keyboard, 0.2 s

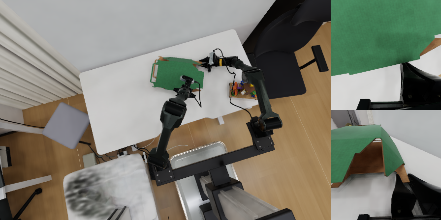R 262 1235 613, -90 40 14, 16 2 99, 23. L 130 1166 357, 7 97 22, 94 1 -35, 0. Camera 1255, 0 98 21, 100 0 0

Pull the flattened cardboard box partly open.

R> w1 x11 L> d1 r4 w13
